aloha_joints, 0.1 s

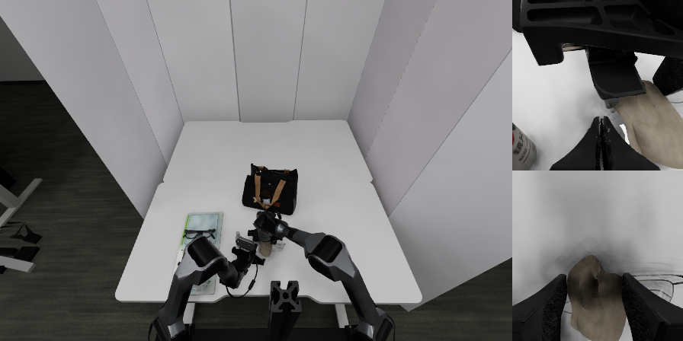R joints 43 131 -99 -12 59 61, 347 11 32, 17 -3 -99, -17 -99 0, 51. L joints -48 119 -33 -26 -55 3, 324 58 17, 78 -36 -52, -40 -92 4, 0. Camera -126 27 973, 69 2 -72, 1 -100 -2
[-0.846, 2.078, -0.574, -0.454, -0.953, 0.046, 0.00, 0.759, 2.282, -1.735, -0.210, 1.028, 1.072, 0.50]

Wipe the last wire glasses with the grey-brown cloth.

[-0.846, 2.088, -0.566, -0.456, -0.899, 0.054, 0.00, 0.768, 2.297, -1.760, -0.200, 1.053, 1.078, 0.40]
